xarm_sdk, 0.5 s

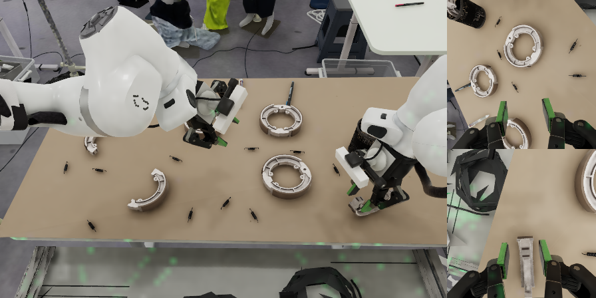R 274 -286 77, -11 24 -97, 93 37 -1, 38. L 373 3 193, 19 -51 -84, -77 45 -45, 47. Camera -124 -6 705, 66 2 -75, 1 -100 -2
right.set_servo_cartesian([273.8, -286.4, 77.3, -179.3, -15.0, 111.4])
right.set_gripper_position(395)
left.set_servo_cartesian([373.1, 3.1, 192.6, -151.8, -17.6, -129.6])
left.set_gripper_position(482)

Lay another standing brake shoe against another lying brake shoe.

right.set_servo_cartesian([274.1, -285.3, 74.0, -179.4, -15.0, 111.4])
right.set_gripper_position(357)
left.set_servo_cartesian([373.1, 3.1, 192.8, -151.9, -17.6, -129.6])
left.set_gripper_position(487)
